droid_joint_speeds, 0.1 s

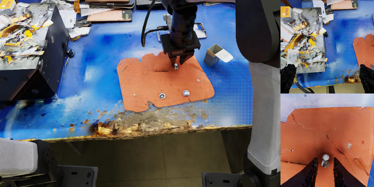R joints 23 122 90 -58 0 11, 366 -74 23, -1 0 -100, 20 -98 0, 25. L joints 13 76 100 -84 7 10, 275 273 318, 49 -1 -87, 0 -100 1, 94. Camera -82 -3 545, 53 6 -85, 6 -100 -3

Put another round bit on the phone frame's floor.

[0.00, 0.02, -0.02, 0.03, 0.00, 0.00, 0.73, 0.00, 0.00, 0.00, 0.00, 0.00, 0.00, 0.00]
